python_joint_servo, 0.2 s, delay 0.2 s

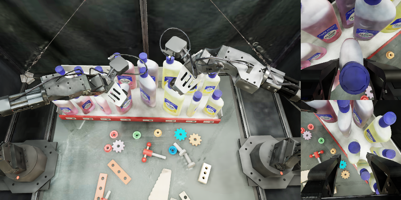R joints -29 -6 2 -6 66 10, 222 -106 278, 29 38 -88, 79 -61 0, 53. L joints 24 -4 16 16 52 -28, 229 100 190, 36 -32 -87, -66 -75 0, 42. Camera -140 -20 875, 44 1 -90, -1 -100 -2
right.servo_j([-0.512, -0.113, 0.036, -0.102, 1.152, 0.181])
right.gripper.move(0.053)
left.servo_j([0.424, -0.064, 0.271, 0.275, 0.905, -0.489])
left.gripper.move(0.042)

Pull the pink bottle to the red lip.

right.servo_j([-0.505, -0.120, 0.024, -0.104, 1.149, 0.178])
right.gripper.move(0.054)
left.servo_j([0.420, -0.061, 0.268, 0.276, 0.903, -0.488])
left.gripper.move(0.000)
